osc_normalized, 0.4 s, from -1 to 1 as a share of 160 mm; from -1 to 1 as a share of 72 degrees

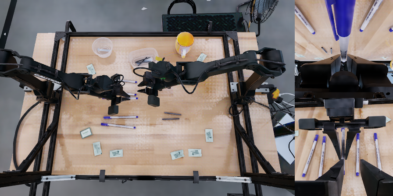R -2 20 163, 1 79 -62, 100 -2 -1, 20. L -19 81 78, 0 -76 -65, 100 -1 0, 8. Camera -309 -17 972, 31 1 -95, 1 -100 -1

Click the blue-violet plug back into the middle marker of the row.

[0.000, 0.000, 0.000, 0.000, 0.000, 0.000, 0.48, -0.059, 0.088, -0.248, 0.000, 0.001, 0.001, 1.00]
